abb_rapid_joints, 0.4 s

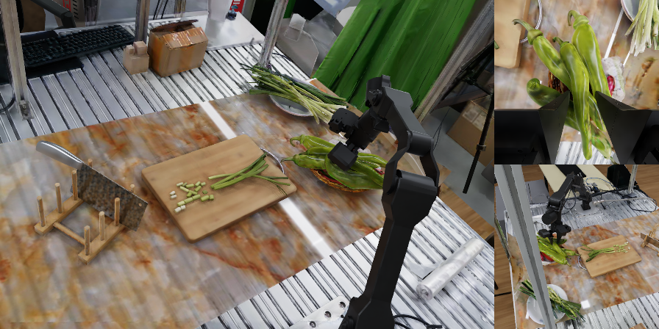R joints -41 129 116 -59 -2 -61, 392 -334 111, 26 -18 -95, 31 -91 26, 40. Camera -28 479 804, 48 -53 -69, -55 -80 23
MoveAbsJ [-40.9,129.2,116.4,-58.5,-1.9,-60.7], vmax, fine, tool0;
g_MoveTo 39.7;

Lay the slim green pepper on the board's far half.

MoveAbsJ [-40.9,131.3,115.3,-55.4,-2.0,-61.1], vmax, fine, tool0;
